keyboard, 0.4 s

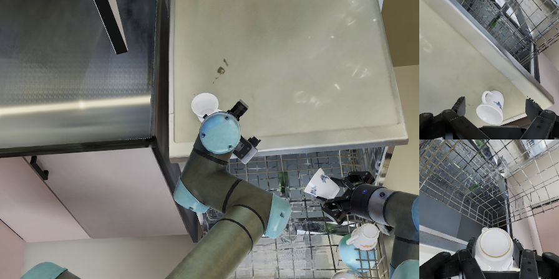R 121 1332 594, -57 64 51, -64 4 -77, 55. L -117 1225 724, -7 84 54, -71 34 -61, 87. Camera 713, -10 87 49, 99 12 0

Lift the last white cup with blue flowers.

R> d43 f23 w14 k25 e17 j12 x40 L> a13 r9 w51 i1 e1 j20
